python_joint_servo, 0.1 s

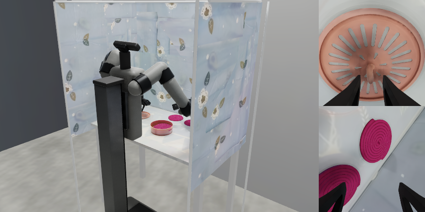R joints -21 29 -31 -92 -58 -30 -40, 535 -23 107, 39 58 -71, 39 60 70, 69. L joints -47 53 -64 -74 -14 4 -58, 452 343 42, -1 0 -100, -99 13 1, 29. Camera -1073 -1116 852, 72 60 -34, 64 -77 0
right.servo_j([-0.371, 0.508, -0.538, -1.600, -1.008, -0.516, -0.695])
right.gripper.move(0.069)
left.servo_j([-0.819, 0.928, -1.110, -1.293, -0.248, 0.067, -1.016])
left.gripper.move(0.029)

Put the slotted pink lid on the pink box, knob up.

right.servo_j([-0.280, 0.731, -0.477, -1.777, -0.909, -0.450, -0.668])
right.gripper.move(0.070)
left.servo_j([-0.808, 0.919, -1.107, -1.281, -0.252, 0.072, -0.999])
left.gripper.move(0.030)
